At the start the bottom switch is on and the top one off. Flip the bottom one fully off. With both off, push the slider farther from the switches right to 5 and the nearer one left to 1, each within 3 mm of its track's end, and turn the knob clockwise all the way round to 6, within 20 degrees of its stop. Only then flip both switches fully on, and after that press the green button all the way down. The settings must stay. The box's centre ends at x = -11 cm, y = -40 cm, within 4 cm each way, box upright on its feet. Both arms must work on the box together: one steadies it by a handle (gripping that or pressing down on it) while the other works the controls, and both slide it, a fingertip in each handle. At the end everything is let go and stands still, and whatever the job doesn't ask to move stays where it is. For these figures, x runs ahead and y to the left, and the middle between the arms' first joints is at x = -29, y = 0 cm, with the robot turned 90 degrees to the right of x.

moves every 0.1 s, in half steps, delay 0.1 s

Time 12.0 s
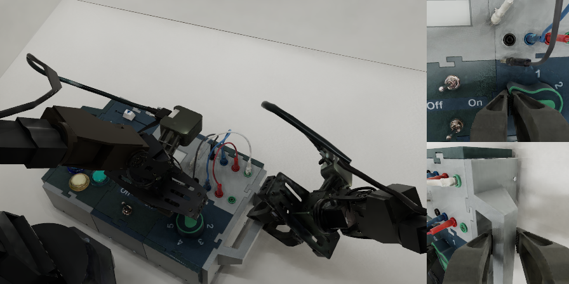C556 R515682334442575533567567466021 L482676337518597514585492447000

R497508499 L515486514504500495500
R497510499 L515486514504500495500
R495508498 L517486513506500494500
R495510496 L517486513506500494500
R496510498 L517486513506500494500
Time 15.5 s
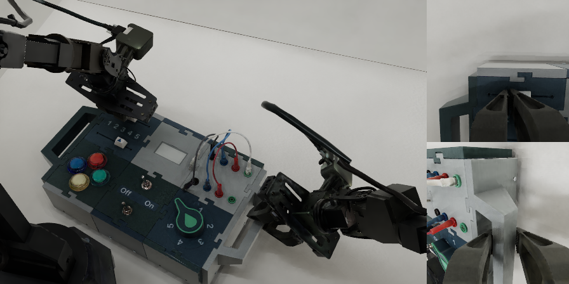C556 R515682334442575533567567466021 L459677384508595529587507451000

R496508498 L544488477504504495500
R497508499 L527488487504504495500
R496508500 L500478496503502498500
R496508498 L482466496503502501500
R495508498 L485466469
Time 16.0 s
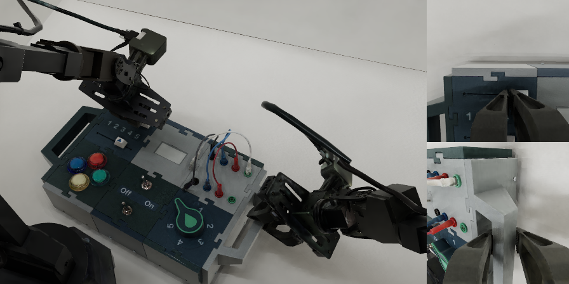C556 R515682334442575533567567466021 L465676380510595529586506450000

R497508499 L492468442502498499500
R497508499 L501478449
R496508498 L504492447502502496500
R496506500 L500508440
R496508500 L494518457
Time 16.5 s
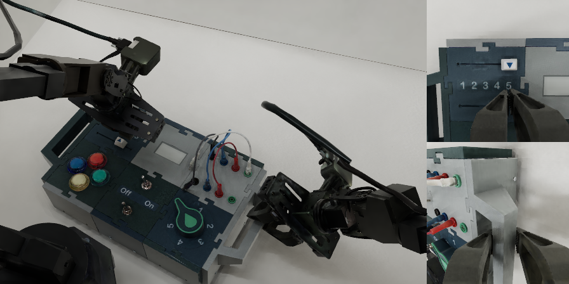C556 R515682334442575533567567466021 L463673370510595529587505450000

R497508499 L489522481
R496510498 L475512509505498502500
R495508498 L464498530506496503500
R497506499 L459492533505498504500
R496508498 L459490533506498503500
